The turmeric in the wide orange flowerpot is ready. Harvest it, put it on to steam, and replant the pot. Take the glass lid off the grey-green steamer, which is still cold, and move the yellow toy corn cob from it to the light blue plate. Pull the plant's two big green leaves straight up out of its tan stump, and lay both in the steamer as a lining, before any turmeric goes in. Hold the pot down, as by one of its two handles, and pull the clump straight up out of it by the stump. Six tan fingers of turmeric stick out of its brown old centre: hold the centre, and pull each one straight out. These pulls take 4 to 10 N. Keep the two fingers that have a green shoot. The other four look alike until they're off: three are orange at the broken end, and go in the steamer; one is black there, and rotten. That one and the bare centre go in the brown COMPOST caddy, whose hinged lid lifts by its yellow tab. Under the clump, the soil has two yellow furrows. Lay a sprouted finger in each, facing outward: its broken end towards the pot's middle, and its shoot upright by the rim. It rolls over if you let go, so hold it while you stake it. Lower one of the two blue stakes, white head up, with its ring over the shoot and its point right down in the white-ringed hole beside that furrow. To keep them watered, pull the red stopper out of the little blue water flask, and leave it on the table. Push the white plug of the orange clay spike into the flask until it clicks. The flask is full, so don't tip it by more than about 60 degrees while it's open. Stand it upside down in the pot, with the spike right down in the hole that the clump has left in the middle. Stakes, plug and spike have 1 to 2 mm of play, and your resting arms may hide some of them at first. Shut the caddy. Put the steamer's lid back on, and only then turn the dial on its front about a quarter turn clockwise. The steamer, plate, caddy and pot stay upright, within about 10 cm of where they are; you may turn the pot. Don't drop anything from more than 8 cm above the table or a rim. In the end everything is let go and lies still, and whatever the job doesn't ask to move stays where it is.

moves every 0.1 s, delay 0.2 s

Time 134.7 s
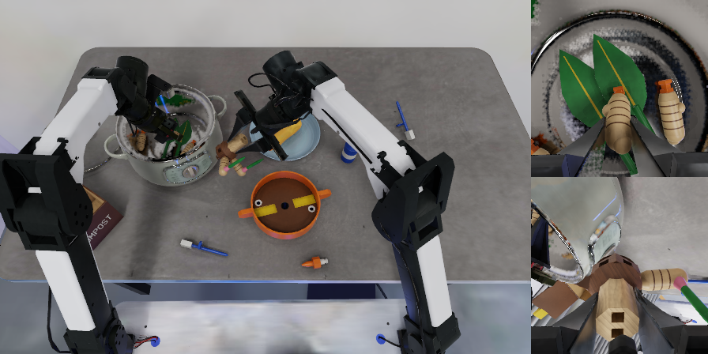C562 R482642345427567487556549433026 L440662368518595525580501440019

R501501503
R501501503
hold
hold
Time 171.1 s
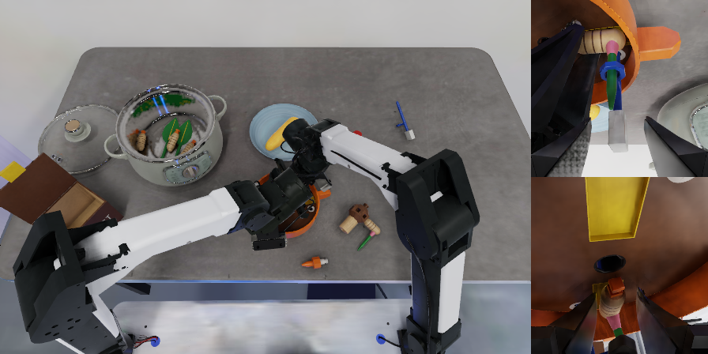C562 R502673321447579469527481406029 L496656327495577564400500492043

R504492503 L501490495
R509483504498503501500 L501481490
R513476504496505502500 L500476487
R516468503493509504500 L504475484499503502500
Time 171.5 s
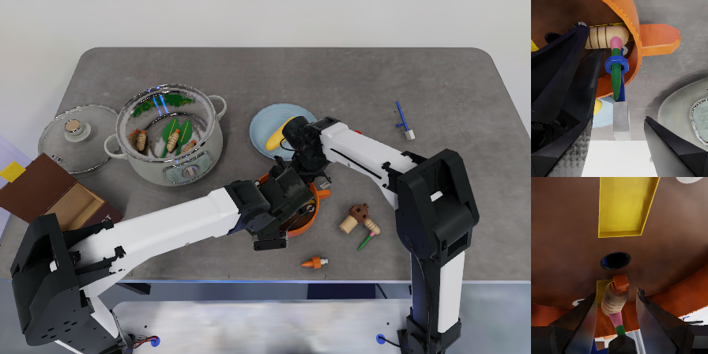C562 R503672323447580471527483405030 L497653326495576565400500492043

R516465502491511506500 L508478482499506503500
R516464502488514507500 L516489481498510505500
R516465501487516508500 L522498482498514507500
R515464500486517508500 L528507483497517509500
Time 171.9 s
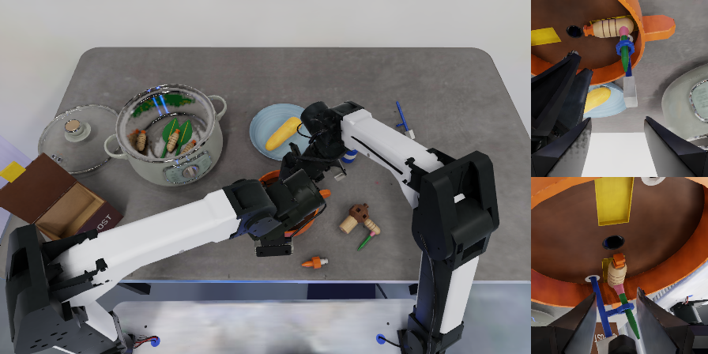C562 R509662327441576473517479404030 L500644321498576565400499498043

R515464501486518509500 L531511483497519509500
R514465501485518509500 L532513484497519508500
R515465501486518509500 L533515485497519507500
R515465500485517509500 L533517488497517506500
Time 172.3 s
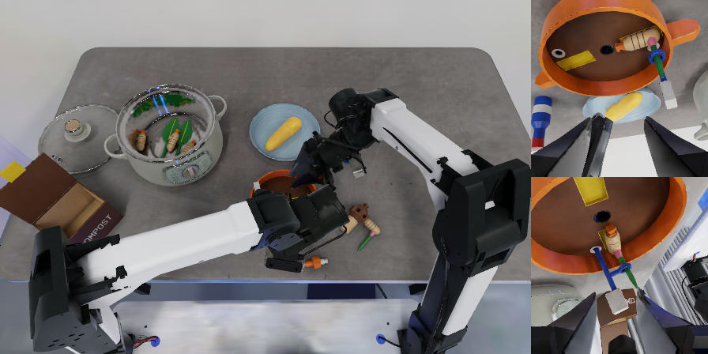C562 R515650329429567478499468405030 L511645314504578563402490519043

R514464501485517509500 L533519490497516506500
R514464501485518509500 L532521493498514506500
R514463502486518509500 L532523494498513506500
R514464502486518510500 L532524494498513505500
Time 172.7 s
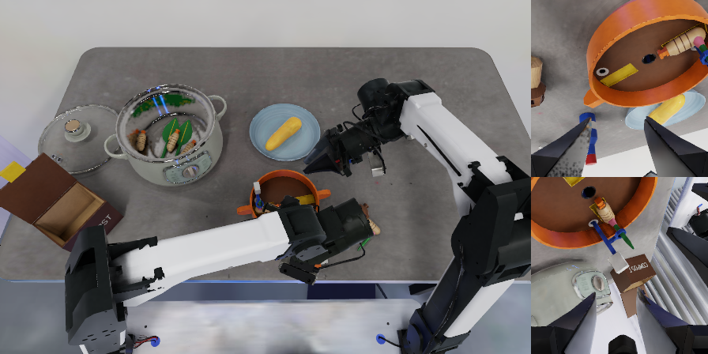C562 R521639332420558486482454413030 L523651311511580559409483539043

R514466502486517510500 L532523493498513505500
R516472498486517510500 L532523493498514505500
R517478494486517510500 L531524493498514505500
R519488488486517510500 L528522495498512505500
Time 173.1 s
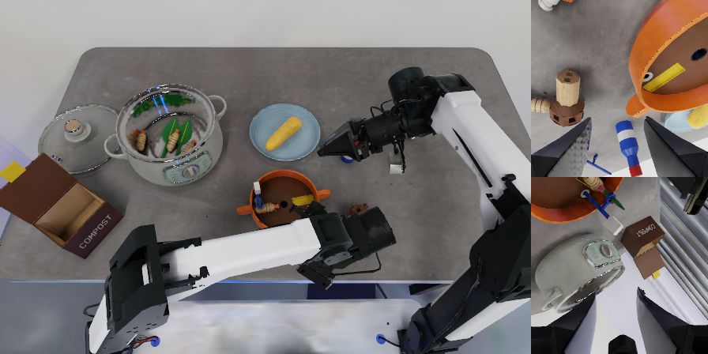C562 R527627334413549498469442425030 L536659309515582555418479553043

R521495484487517511500 L525520495498511505500
R522502481487517511500 L516515495498508504500
R522504480488517511500 L510512496499506504500
R523505479488517511500 L504508497499503503500
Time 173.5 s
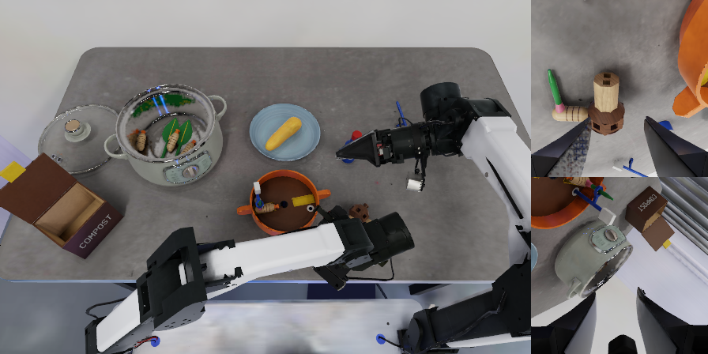C562 R536626329410542511459428444030 L546666308519583552427477564043

R523505479489517511500 L501507498
R523506478489516511500 L499505498
R522506478489516511500 L499505498
R522506478488516511500 L499506498
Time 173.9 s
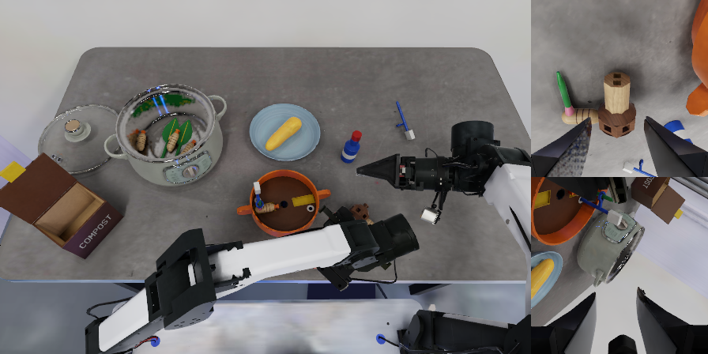C562 R546631322411537527455418464030 L548667307519584551429476566043

R522506478489516511500 L499506498
R522506477489516511500 L499504499
R521507475489515511500 L499502499
R519506477490514511500
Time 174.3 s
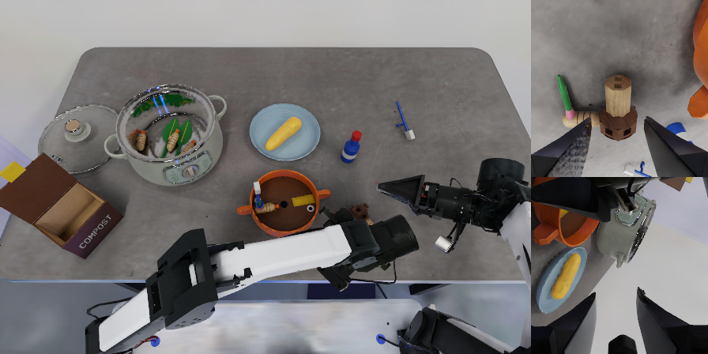C562 R555634316415534541456412481030 L548668307519584550430476567043

R514504480492512510500
R511502484494510508500
R505498490497506506500
R503498491497505506500
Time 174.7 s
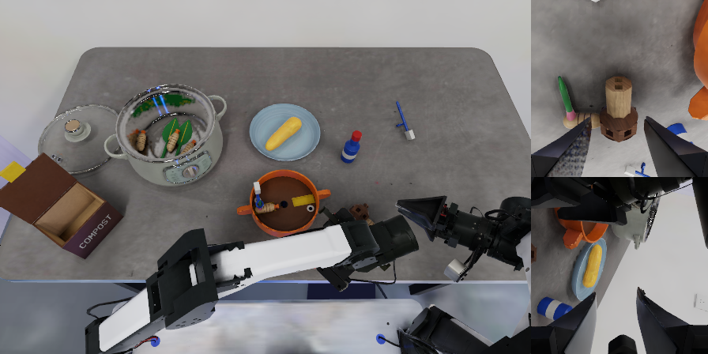C562 R565639309422533553462407503030 L548668307519585550430476567043

R504499491497505506500
R504500491496505506500
R503499492497505505500
R502499493497505504500
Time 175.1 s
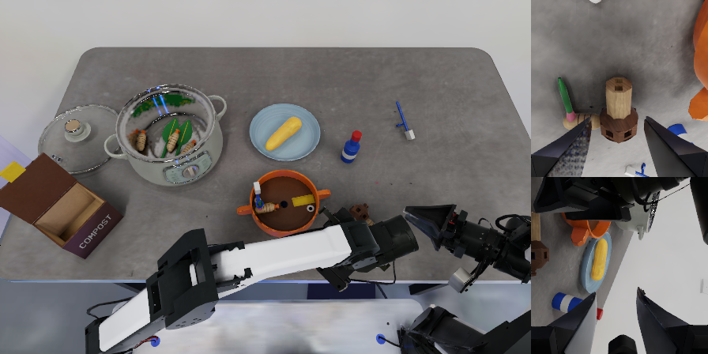C562 R568640306425533557466406508030 L548668307518585550430476567043

R500498495498503504500
R500498496498503504500
R501498495498504505500
R501498495498504505500
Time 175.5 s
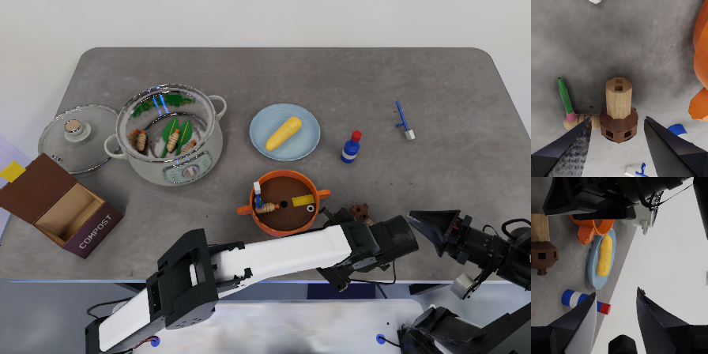C562 R569642304427533559467406512030 L548668307518585550430476567043

R499496496498503505500
R498495498499502504500
R497495498499502504500
R497495499499502503500
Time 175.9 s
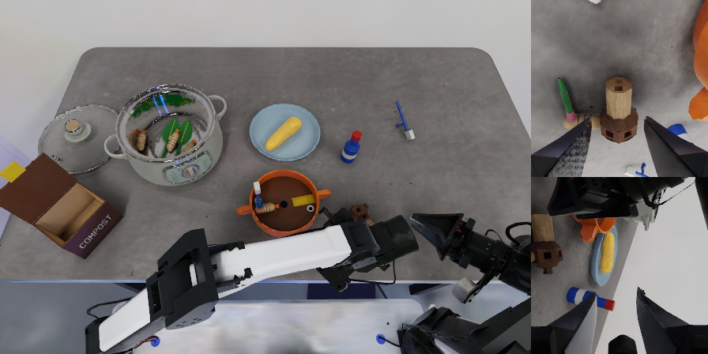C562 R571642303428533561469406514030 L548668307518585550430476567043

R497495499499501503500
R497496499499501504500
R498496499499501503500
R499497500
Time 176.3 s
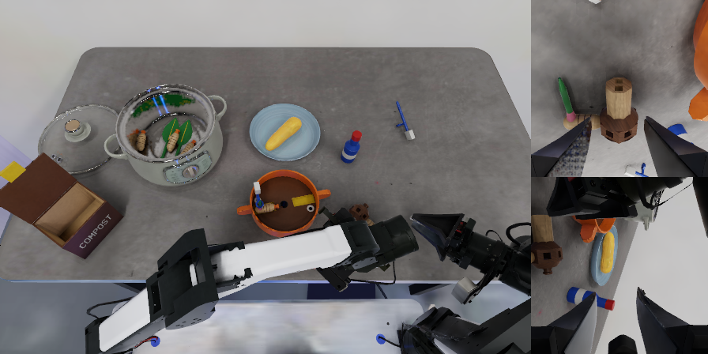C562 R571642303428533561469406514030 L548668307518585550430476567043

R499498500
hold
hold
hold
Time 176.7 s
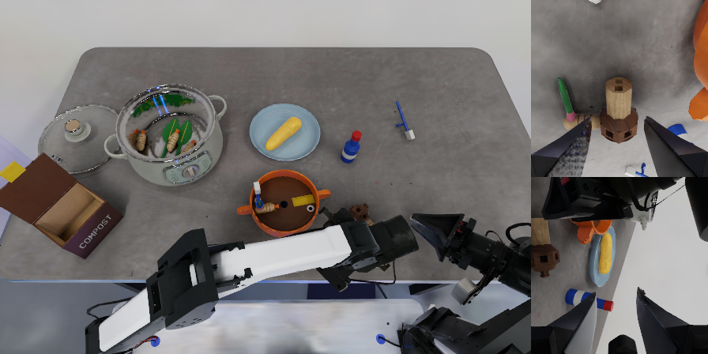C562 R570641303428532561471405515030 L548668307518585550430476567043

hold
L501503502
L502506504
L503513509501501499500
L504515512
L504512511
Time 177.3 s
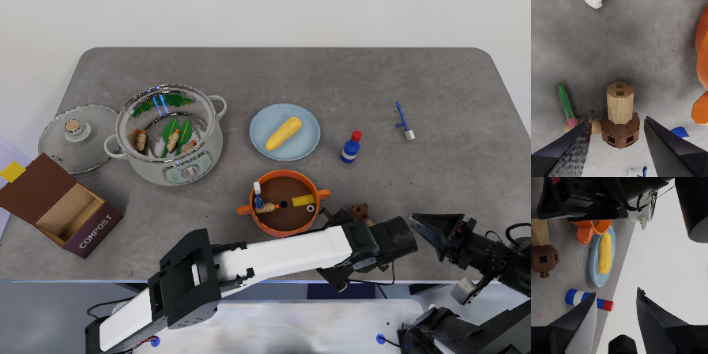C562 R570641303428532562472405516030 L548670307518585550431475568043

L504509509
L504508508
L504508509
L504506508
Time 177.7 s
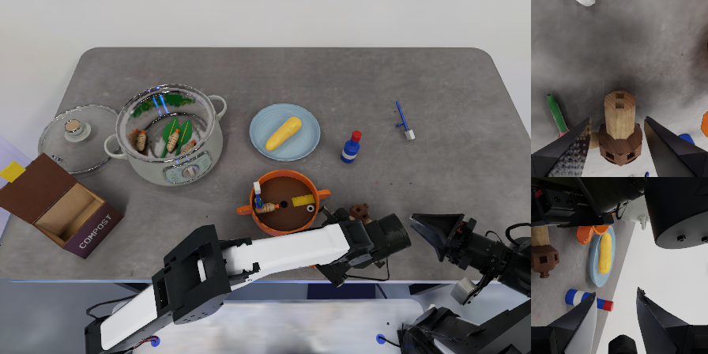C562 R570641303428532562472405516030 L549675310519585550431475568043

L504504507
L503504506501500498500
L503504507
L502504506
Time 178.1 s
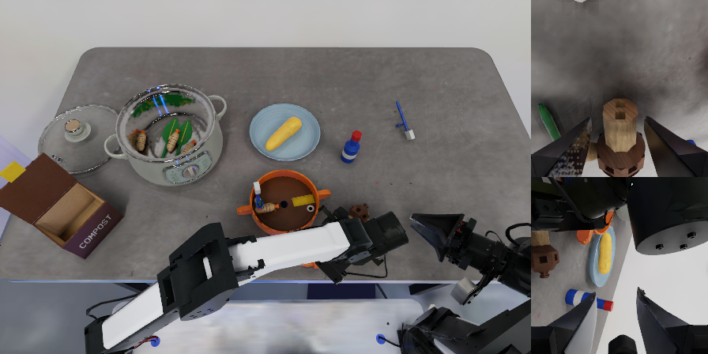C562 R570641303428532562472405516030 L550678312518585550431475568043

L502502505
L501500503
L501499502
L501498503
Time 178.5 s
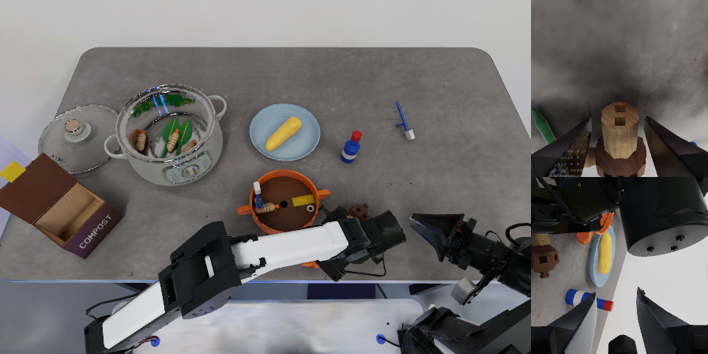C562 R570641303428532562472405516030 L550680313519584550431475568043

L501498503
L501498503
L501498502
hold
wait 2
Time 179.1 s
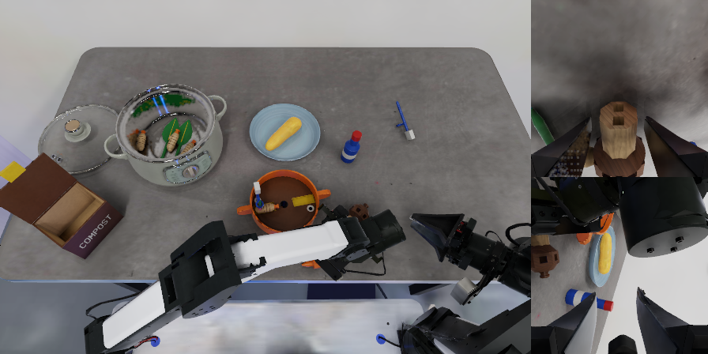C562 R570641303428532562472405516030 L550680314520584551431475568043

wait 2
R501500500500500500506 L500500500500501500460
R500500500500500500506 L500500500500501500460
L500500500500500500470
L500500500500500500475
L499500500500500500475
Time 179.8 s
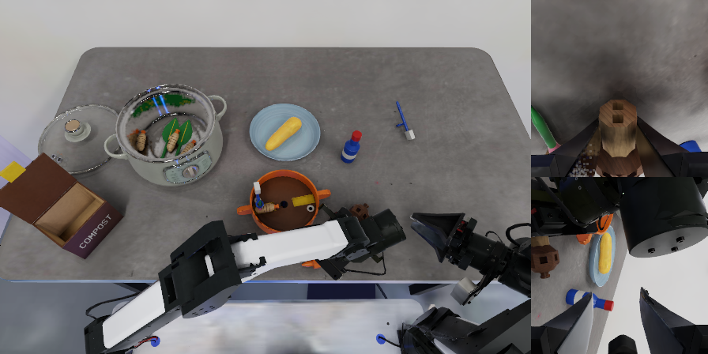C562 R570641303428532562472405516035 L550680314520584551431475568026

L499500500500500500475
R500500501502499499500 L499496500
R499500501503498497500 L499491500
R498500501507495494500 L497481500499500500490
R498500500509493491500 L495471500499500498490
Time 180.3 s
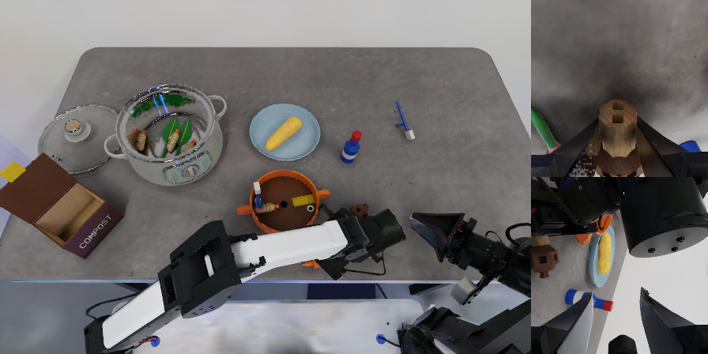C562 R570641303428532562472405516035 L550680314520584551431475568026

R497500500511492489500 L486466501497499496490
R496501500511491489500 L480467500494499495490
R497501500509492490500 L481475500494499496490
R498501500509493490500 L478479499493498495490
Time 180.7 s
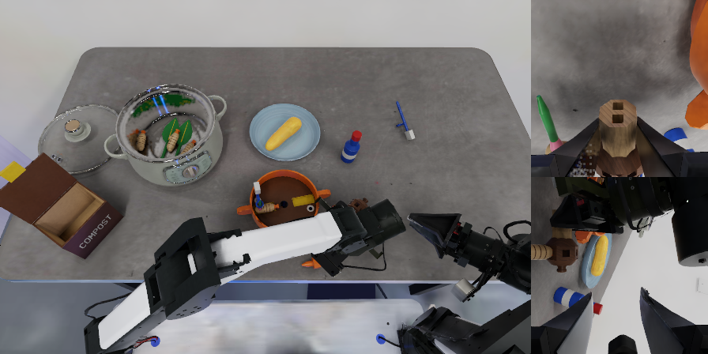C562 R569641303426532559462408502035 L546670314522585547431480569026

R498502499509493490500 L473480498491498494490
R498502499509492489500 L471476500490498493490
R499502499506494492500 L483483500494499494490
R498502500507494492500 L482487499493499494490
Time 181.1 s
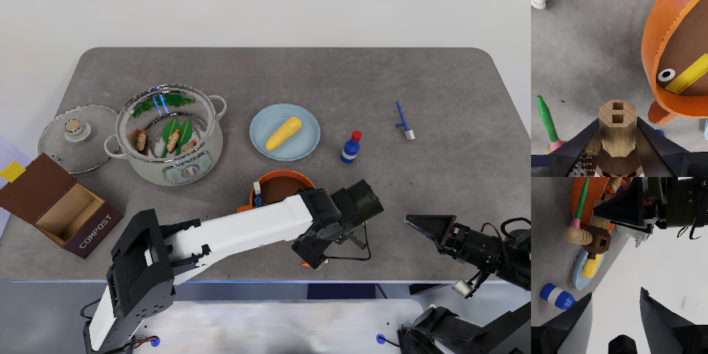C562 R568641303425533557453413488035 L536661313526588539428491569026

R497502500509492490500 L475487497490499493490
R498501500509492490500 L475483500491499492490
R498501500510492488500 L473486501490499491490
R497502499512490486500 L470492498487500490490
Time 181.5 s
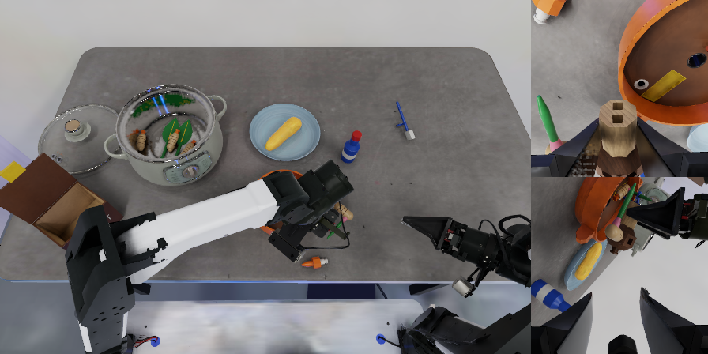C562 R567641303423535554446419476035 L527656313532590530426504567026

R498502499509493490500 L480494499491500493490
R498502500509492490500 L486494499493500493490
R497502500511490487500 L483496497491500492490
R497502500514489485500 L483495500492499493490
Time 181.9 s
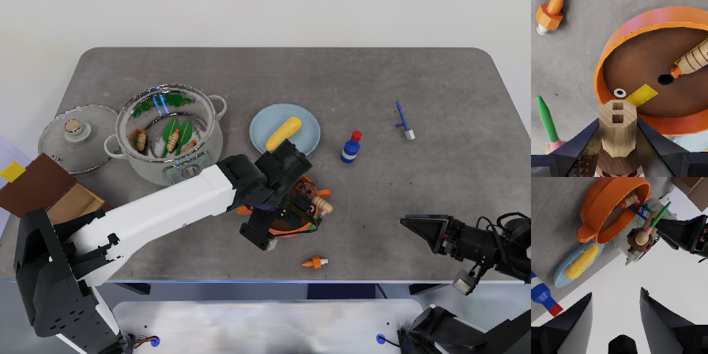C562 R566641303423537551440430461035 L516653313540590519426519564026

R497503500514489484500 L490494501495500494490
R497503501515489484500 L498496497497501496490
R498502501515489484500 L500497498
R498502501515488485500 L502497499
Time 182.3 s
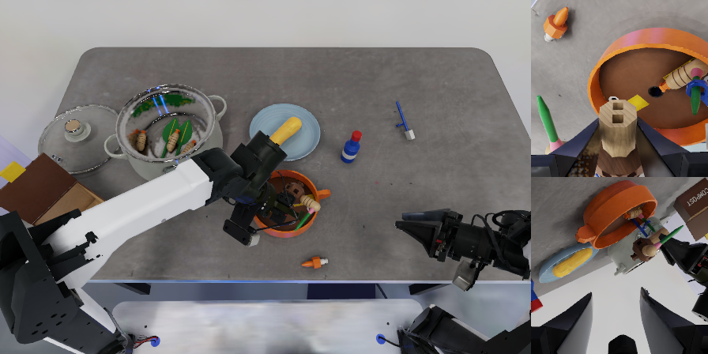C562 R564642303423541548437447443035 L510653314546588512426530561026

R498502501515488485500 L502497500
R498502501515488485500 L502497500
R498502502516488485500 L502497500
R498502502516488485500 L502497500
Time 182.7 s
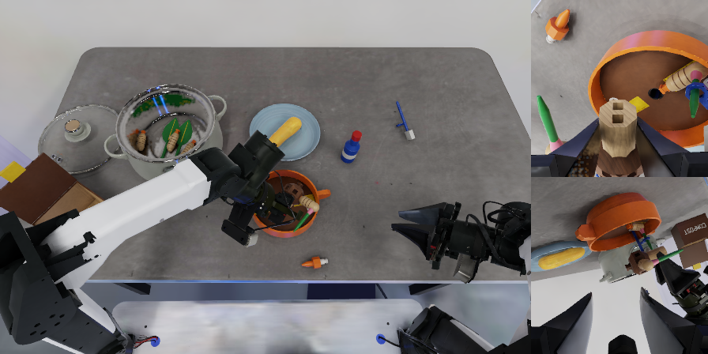C562 R562642303423545545439469427035 L510653313546588511427531561026

R498502502517487485500 L502498500
R499502502517487486500
R499502502517487486500
R498501502517487486500
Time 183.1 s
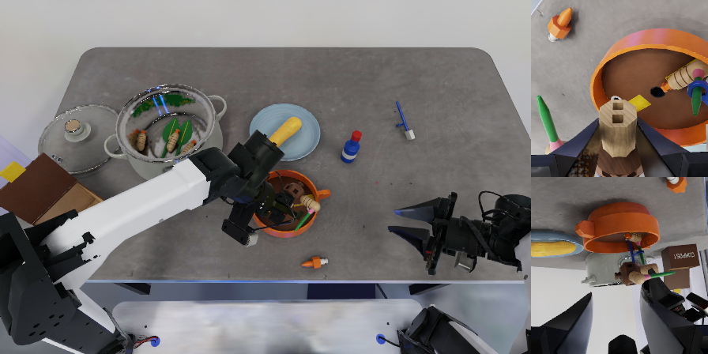C562 R561642303423549542448492415035 L510652313547588511427531561026

R498501503517487486500
R499502503517487486500
R499502503518487485500
R499501503518487485500
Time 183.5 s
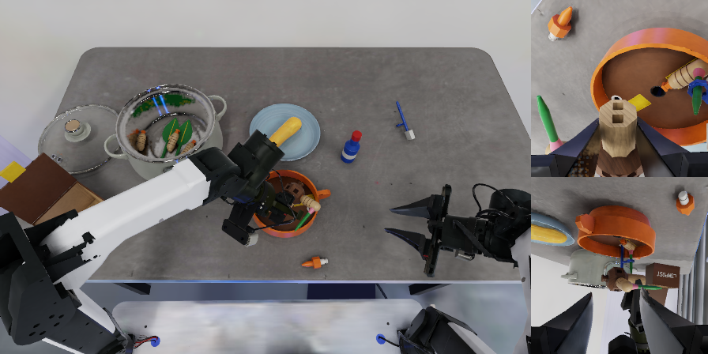C562 R559642303424551540462515409035 L511652313547588511427531561026

R499501503518487486500
R499501504518487486500
R499501504518487486500
R499501504518487485500
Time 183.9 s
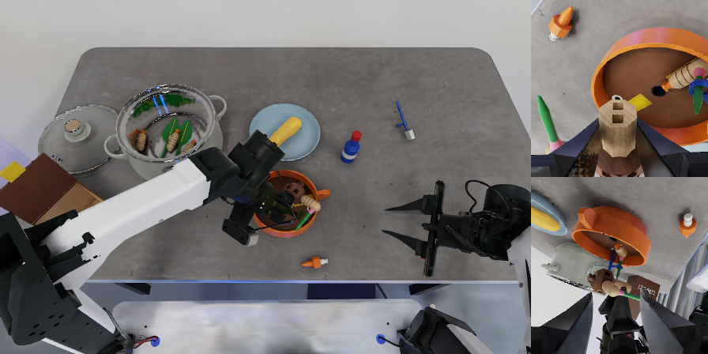C562 R557643303425554538478533408035 L511652313547587511427531561026

R499501504518487485500
R500501505518487486500
R500501505519487486500
R499501505519487486500
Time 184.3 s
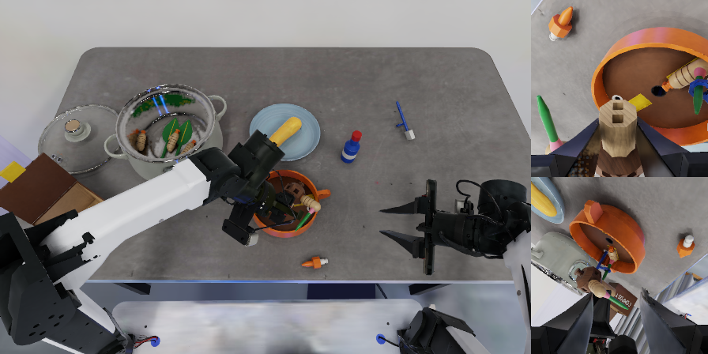C562 R556643303426557537498552415035 L511652313547587511427531561026

R499501505519487486500
R499501505519487487500
R499500505519487487500
R499500505519486487500
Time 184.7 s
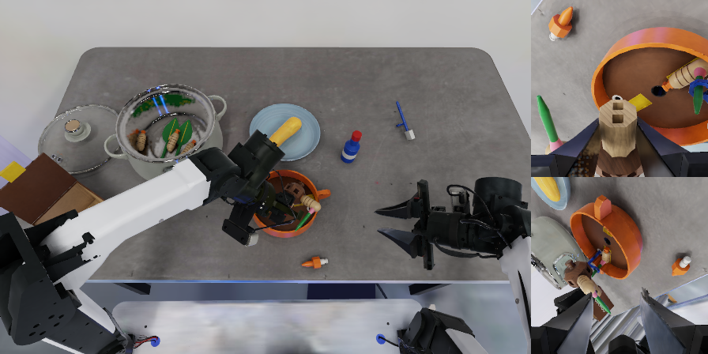C562 R554643303428559537520568430035 L511652313547587511427531561026

R500501505519486487500
R499501505520487487500
R499500506520487487500
R499499507520487487500
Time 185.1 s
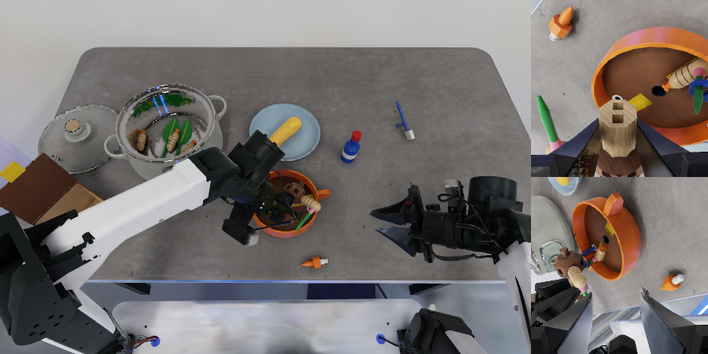C562 R552643303430561537539576449035 L511652313547587511427531561026

R499499507520486487500
R499499506520486487500
R499499506520487487500
R499499506520487487500
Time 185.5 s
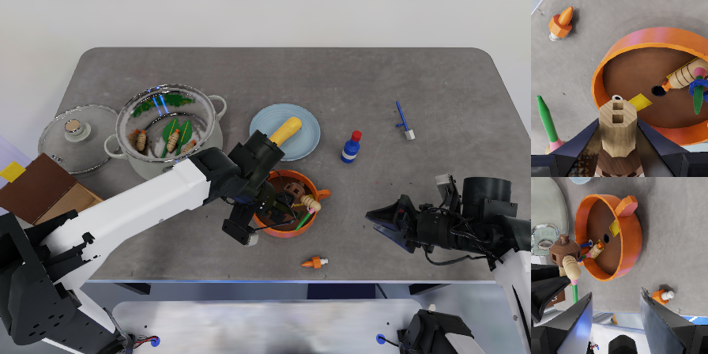C562 R551643304431562537555579472035 L511652313547587511427531561026

R499499507520487487500
R499499507520487487500
R498498507520487487500
R498498508521486487500
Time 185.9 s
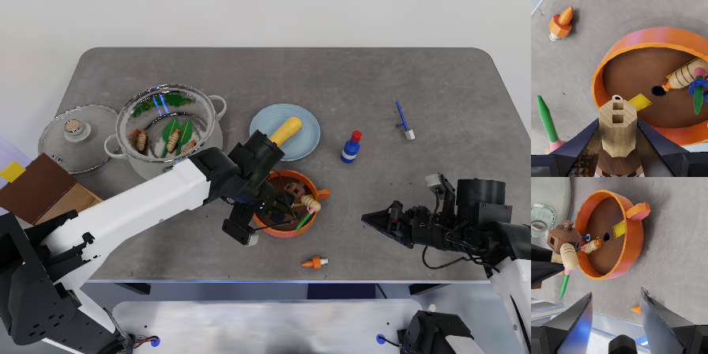C562 R549643304432563538566575494035 L511652313547587511427531561026

R498497508521487488500
R498497507521487488500
R498497507521487488500
R498497508521487488500
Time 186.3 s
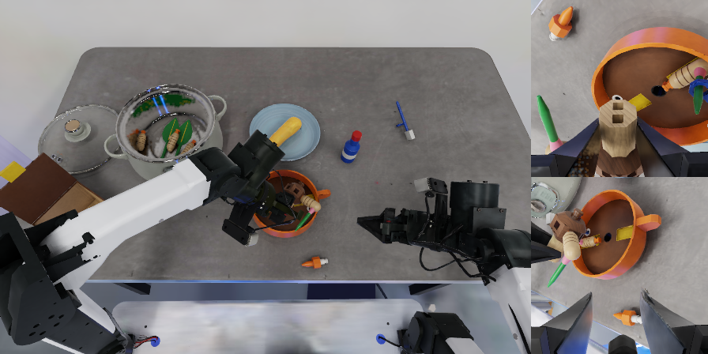C562 R547644304434563540574563523035 L511652313547587511427531561026

R498497508521488488500
R498496508522488488500
R498495508522488488500
R497495508522488488500
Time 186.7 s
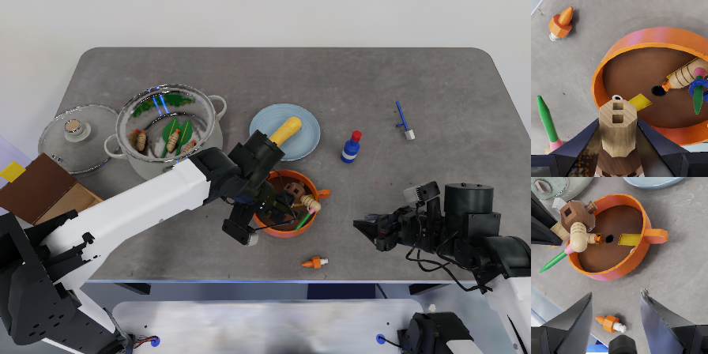C562 R546644304435563543575547546035 L511652313547587511427531561026

R497495508521488488500
R497495508521488488500
R497495508521488489500
R497495507522488489500
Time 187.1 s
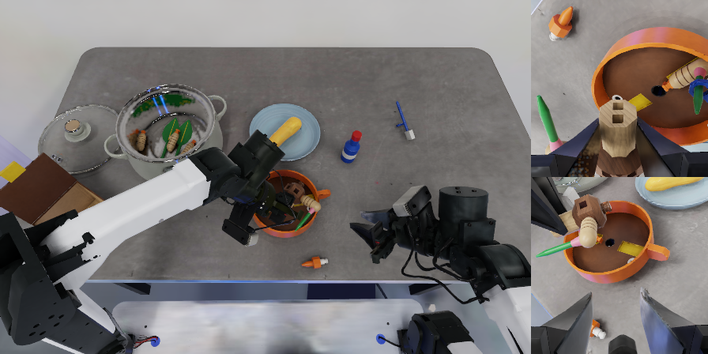C562 R544644304436561546571526565035 L511652313547587511427531561026

R497494507522488489500
R496494507522488489500
R496494508521488489500
R498494507515493492500
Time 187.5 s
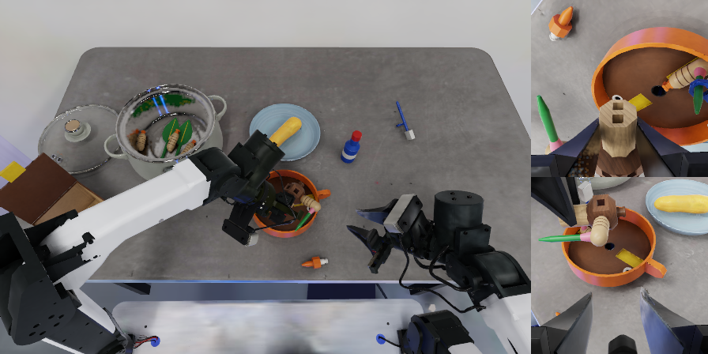C562 R542644304436559549562503579035 L511652313547587511427531561026

R500493507510497496500
R501494506506499498500
R501494506505500499500
R501494505505500500500
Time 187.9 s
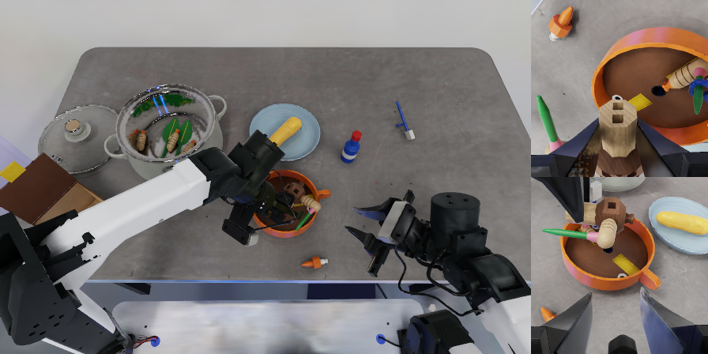C562 R541644305436558550554489583035 L511652313547587511427531561026

R501494505505500500500
R500496504503500500500
R500498502
R500498501
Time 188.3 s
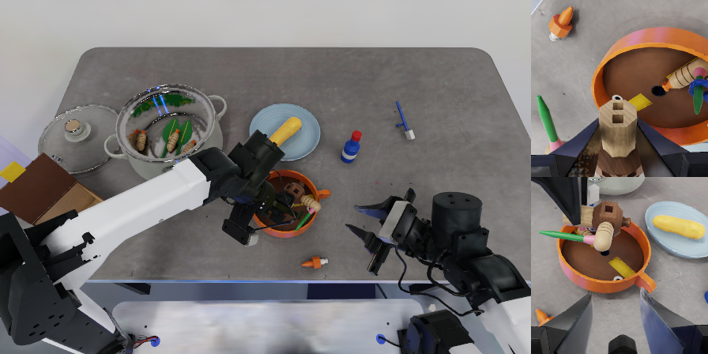C562 R542643306436557552554486583035 L511652313547587511427531561026

hold
R498499501507496496500
R496499502513491492500
R496500501516489490500
R496501501516489490500
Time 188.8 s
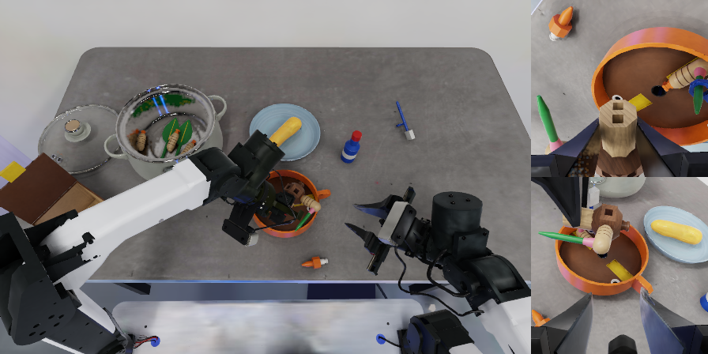C562 R541643306435555553551480584035 L511652313547587511427531561026

R495500501517490490500
R495500501517491489500
R495500501518491489500
R496501501518491490500
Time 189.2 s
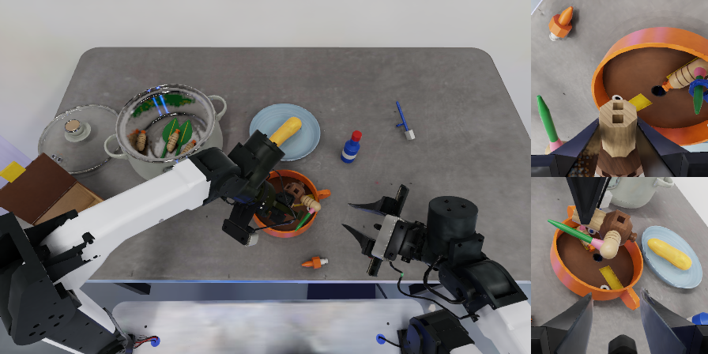C562 R539643306435552555536457583035 L511652313547587511427531561026

R496500501518491490500
R495499501518491490500
R495500501518492489500
R495500501518492489500
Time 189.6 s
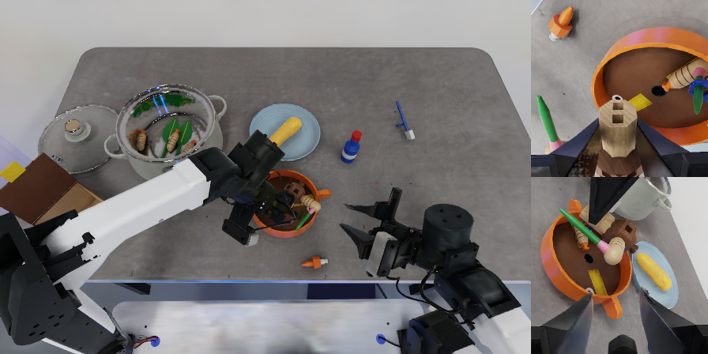C562 R537643306434547559520435574035 L511652313547587511427531561026

R495500501518492490500
R495500501518491490500
R495500501518491490500
R495499501518491490500
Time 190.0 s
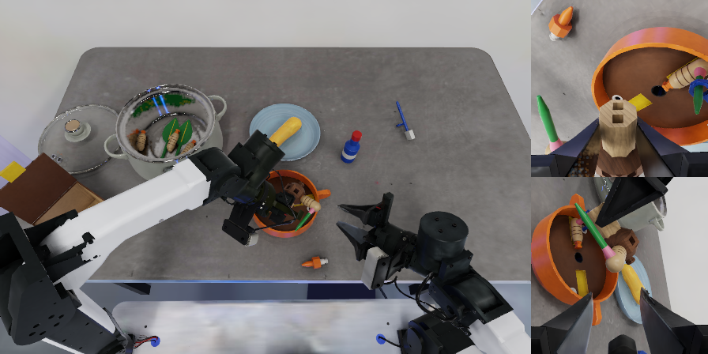C562 R535643307433541562503418558035 L511652313547587511427531561026

R495499500518491490500
R494499500518491490500
R494500499516491491500
R495500499514492492500
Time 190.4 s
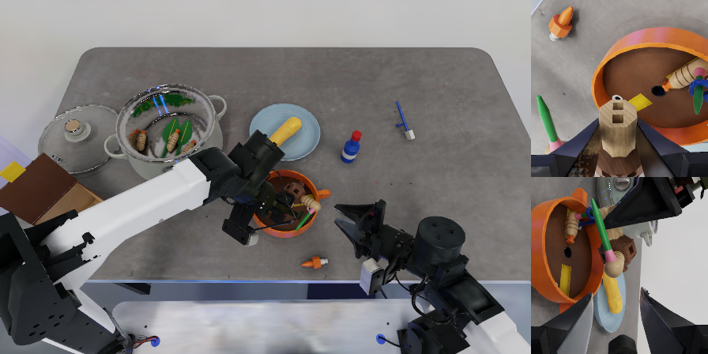C562 R534643307431535563487408537035 L511652313547587511427531561026

R496501499509494494500
R497501499506496496500
R498502499503498498500
R499502499
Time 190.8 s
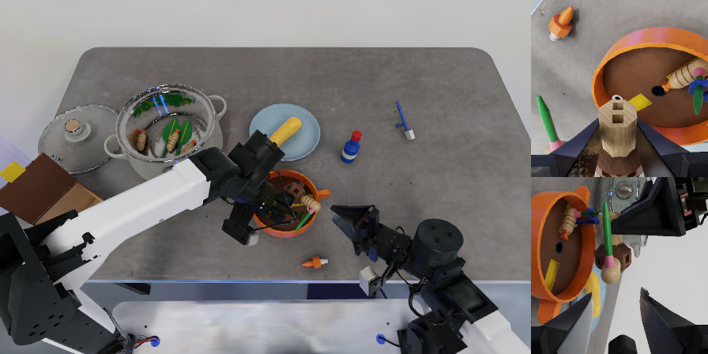C562 R532642307429531563476405520035 L511652313547587511427531561026

R499502499
R499503499
R499503499
R500502499
